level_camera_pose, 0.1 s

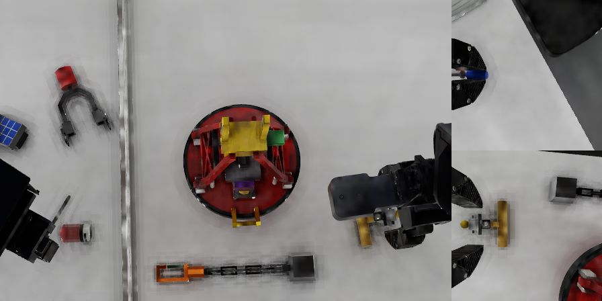R 236 1026 178, -7 100 0, -15 -1 99, 51. L -265 1019 127, -2 100 -5, -89 0 46, 11. Camera 1071, 0 97 25, 100 0 0
R559757294493600500485499599051 L434755282498600495411500546011

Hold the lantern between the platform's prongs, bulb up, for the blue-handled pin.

R559760294493600499485500599052 L434755282498600495411500546000
